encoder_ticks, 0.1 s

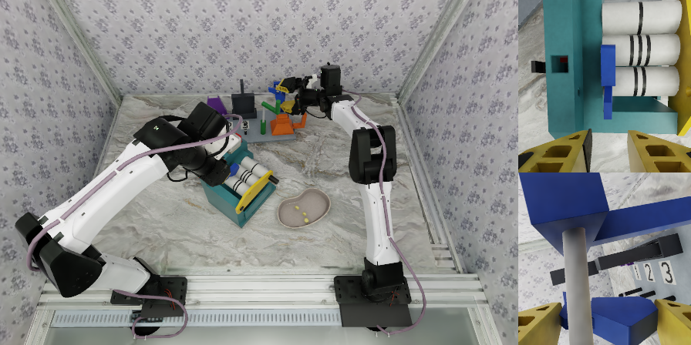R joints 9 147 122 -5 -55 72, 610 -75 142, 37 89 -28, -22 -21 -95, 59. L joints -40 83 85 -70 -1 2, 255 109 233, 30 -20 -93, -63 -78 -4, 23. Camera -112 -3 855, 50 1 -86, 0 -100 -1
2146,3716,3440,1989,1417,2864,59,1594,2997,3018,1248,2032,2067,23

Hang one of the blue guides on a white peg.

2146,3717,3439,2001,1447,2866,17,1594,2997,3018,1248,2032,2067,22
